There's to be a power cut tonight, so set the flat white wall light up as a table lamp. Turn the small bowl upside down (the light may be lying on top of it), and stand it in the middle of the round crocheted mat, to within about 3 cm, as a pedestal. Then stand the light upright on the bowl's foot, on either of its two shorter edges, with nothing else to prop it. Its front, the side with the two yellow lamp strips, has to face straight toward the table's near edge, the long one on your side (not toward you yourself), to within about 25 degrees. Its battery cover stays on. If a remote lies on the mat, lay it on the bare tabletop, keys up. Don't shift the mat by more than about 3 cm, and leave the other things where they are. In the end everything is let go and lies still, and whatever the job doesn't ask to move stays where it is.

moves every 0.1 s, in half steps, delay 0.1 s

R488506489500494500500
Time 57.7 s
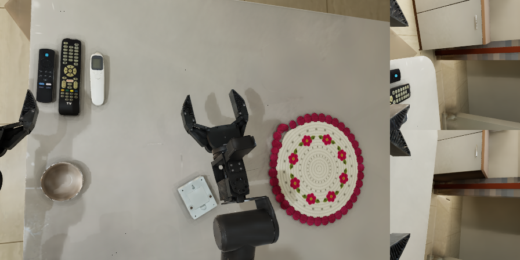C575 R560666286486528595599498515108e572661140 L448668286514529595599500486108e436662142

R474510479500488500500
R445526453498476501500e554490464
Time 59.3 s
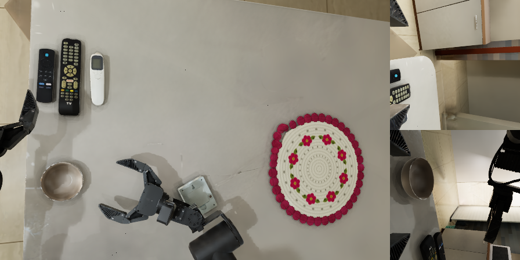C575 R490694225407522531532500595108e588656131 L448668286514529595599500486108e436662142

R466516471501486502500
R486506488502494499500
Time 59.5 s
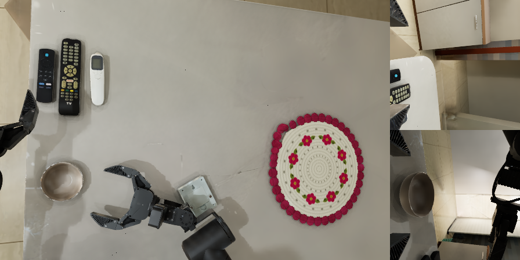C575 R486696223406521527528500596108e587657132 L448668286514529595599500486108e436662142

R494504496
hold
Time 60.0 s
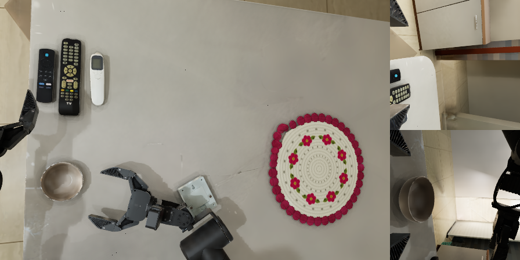C575 R485697222406521525526500597108e586657133 L448668286514529595599500486108e436662142

R466518513
R455524517
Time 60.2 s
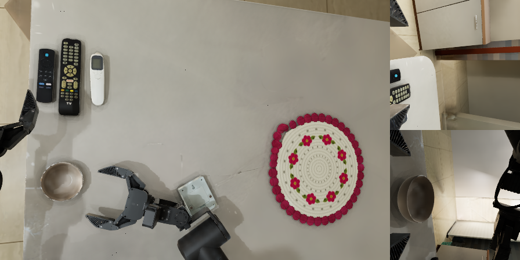C575 R483698223406522525526500597108e584658134 L448668286514529595599500486108e436662142

R447522519
R445520520
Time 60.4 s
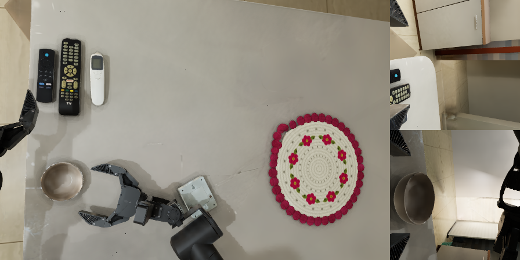C575 R478700224406522525526500597108e580659137 L448668286514529595599500486108e436662142

R449514517
R450510514e479502540
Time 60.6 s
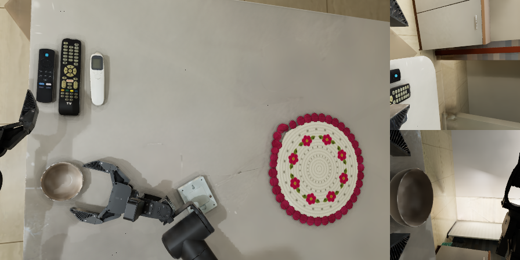C575 R473702226406522525526500597108e576660140 L448668286514529595599500486108e436662142

R457508512e488498540
R463510508
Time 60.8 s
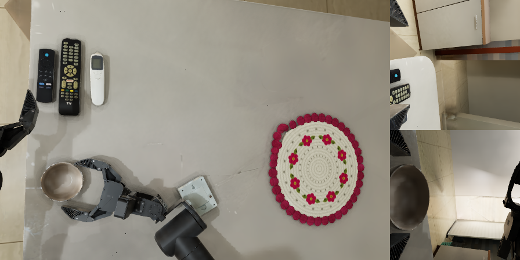C575 R467704228406521526526500596108e574660144 L448668286514529595599500486108e436662142

R475506506
R482502504
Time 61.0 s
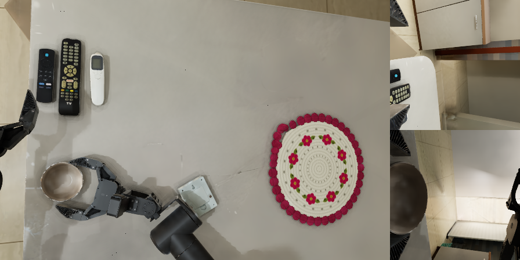C575 R465704228406521525526500597108e573660145 L448668286514529595599500486108e436662142

R495502504500500500483e509496520
R498500501500500500483e515494520
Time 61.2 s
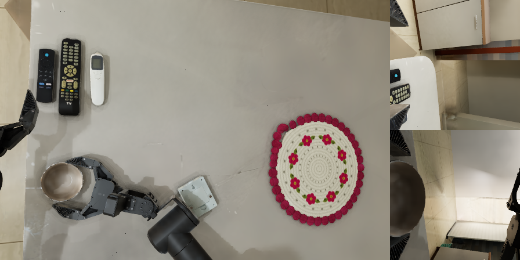C575 R463704229406521526526500596106e572660147 L448668286514529595599500486108e436662142

R502504499500498500486
R499502498500498500493
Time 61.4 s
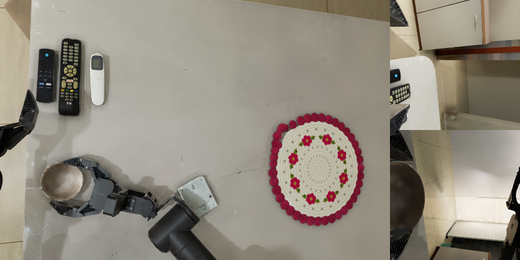C575 R463704229406521525526500597099e573660148 L448668286514529595599500486108e436662142

R500502500500500500493
R500502500500500500493
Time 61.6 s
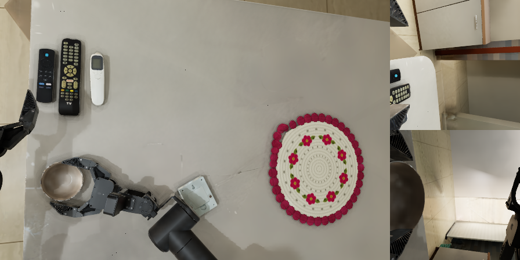C575 R463704229405521525526500597099e573660149 L448668286514529595599500486108e436662142

hold
hold
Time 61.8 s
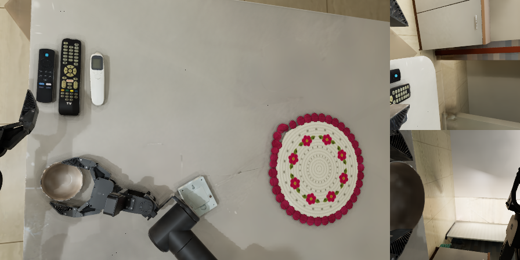C575 R463704229405521525526500597099e573660149 L448668286514529595599500486108e436662142

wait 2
R502490499
R504476499
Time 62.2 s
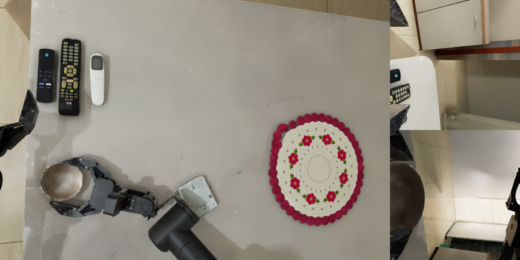C575 R463704229406521525526500597099e574660148 L448668286514529595599500486108e436662142

R529450499499500492490
R553430502500502485490
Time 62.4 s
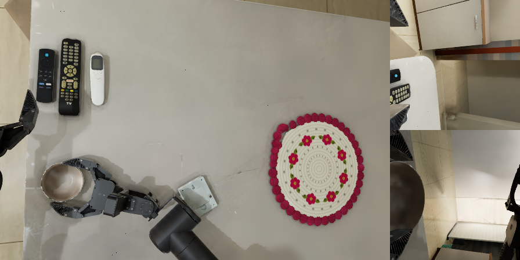C575 R465702228406525524525501597099e578659147 L448668286514529595599500486108e436662142

R592420504499502477490
R616426501497502470490e616450501
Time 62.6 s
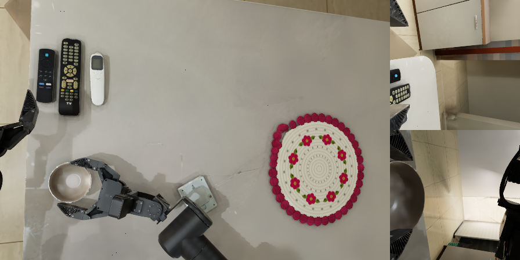C575 R471697228408531525526500596099e585657146 L448668286514529595599500486108e436662142

R631426502499500465490e614438509
R631428502500500462490
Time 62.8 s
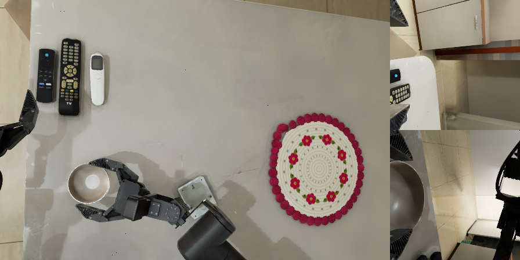C575 R484691228413543525527500596099e596652146 L448668286514529595599500486108e436662142

R633434503499500463490
R635440503498500461490
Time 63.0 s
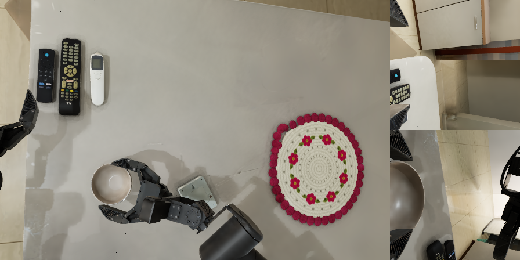C575 R502684227422558523527498596099e608643148 L448668286514529595599500486108e436662142

R640448505497500459490
R638450506498500461490
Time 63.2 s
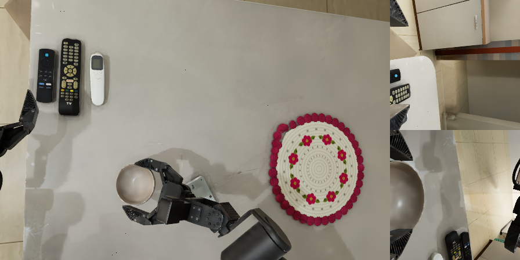C575 R516680227432570521527497596099e615635150 L448668286514529595599500486108e436662142

R641458507498500461490
R643462507497500459490
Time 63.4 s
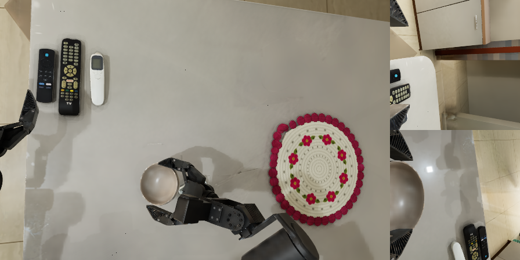C575 R531677227442579520526495596099e622626152 L448668286514529595599500486108e436662142

R645468506497500457490
R645472506495498458490
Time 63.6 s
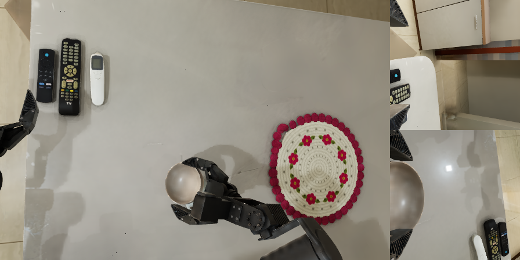C575 R546674227455587518525493597099e627616153 L448668286514529595599500486108e436662142

R647480505495498458490
R649486505495500458490
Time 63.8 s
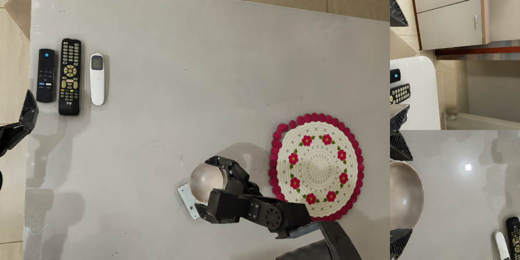C575 R561673227469594515523492597099e630607153 L448668286514529595599500486108e436662142

R647494501492500456490
R647500499490500457490
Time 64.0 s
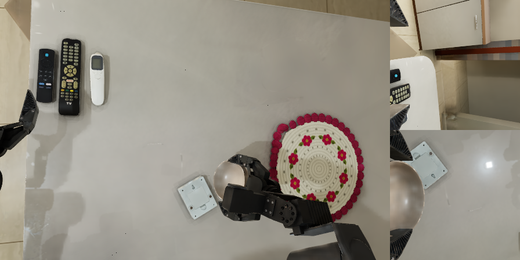C575 R576672228484598512522491597099e632600152 L448668286514529595599500486108e436662142

R644506498491500459490
R647508499491500459490
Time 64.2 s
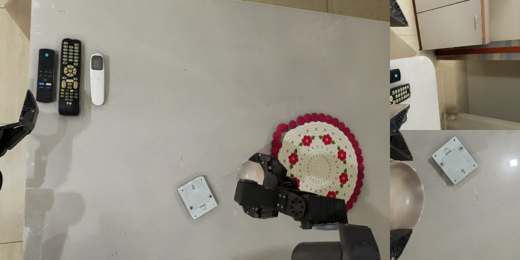C575 R591673228499600509521491597099e633596151 L448668286514529595599500486108e436662142

R646514497489500459490
R644520496489502459490
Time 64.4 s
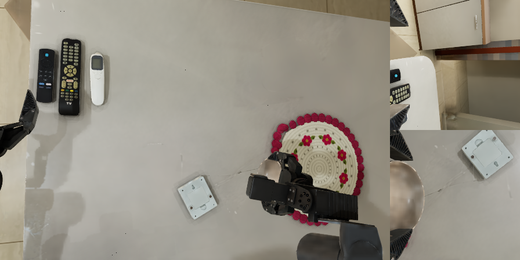C575 R603674228510599507520491598099e633595151 L448668286514529595599500486108e436662142

R643528494487502460490
R640532493487500460490
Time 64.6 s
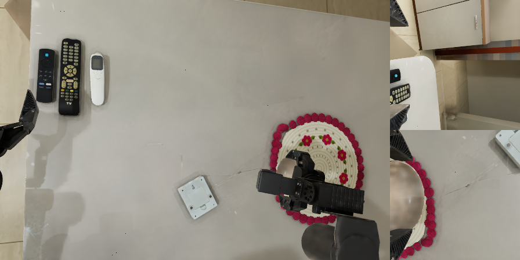C575 R622676228529596502519492598099e633595150 L448668286514529595599500486108e436662142

R640538493487500460490
R640540493485500461490
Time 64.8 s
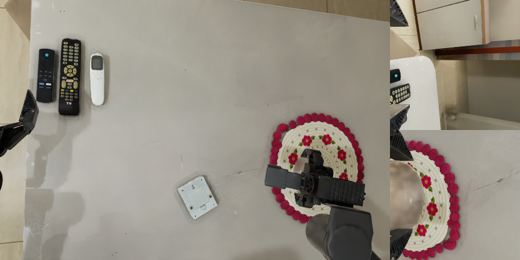C575 R637679228543590499517493598099e633598151 L448668286514529595599500486108e436662142

R636548492486502463490
R634552493488502464490
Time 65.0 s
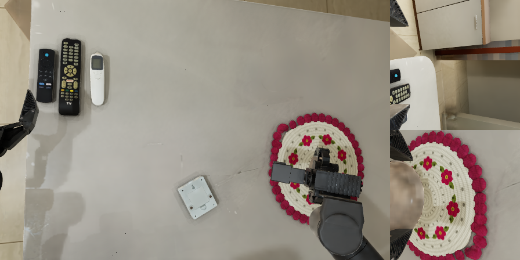C575 R651683227556583494517495598099e632602152 L448668286514529595599500486108e436662142

R626554493487502466490
R620550495487502466490
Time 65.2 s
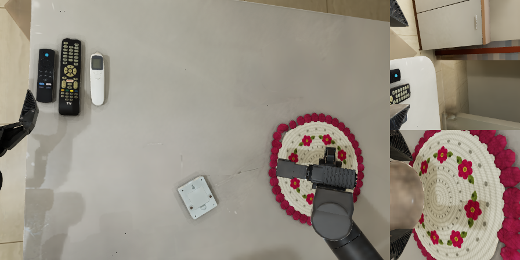C575 R665689226566575491517498599099e630607154 L448668286514529595599500486108e436662142

R596542499491502473490
R577534498493502479490
